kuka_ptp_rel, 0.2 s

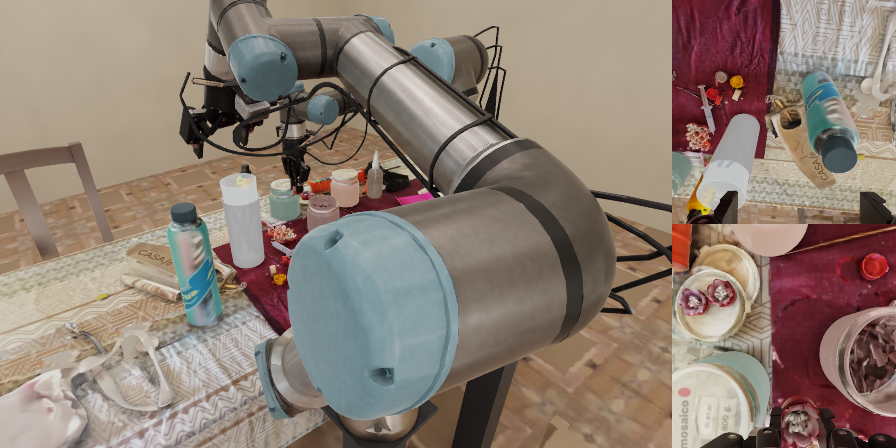R joints 96 -60 81 -111 -90 -79, 662 -52 131, -1 0 -100, -100 8 1, 29. L joints 73 -127 112 -103 -83 -17, 371 314 425, 47 -1 -88, -3 100 -2, 87. Camera -324 626 688, 66 -56 -50, -65 -76 0

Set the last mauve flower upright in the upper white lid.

R: PTP_REL {A1 -2.42, A2 1.43, A3 -5.91, A4 4.49, A5 -0.01, A6 -2.43}
R: GRIP(0.2)
L: GRIP(87.5)
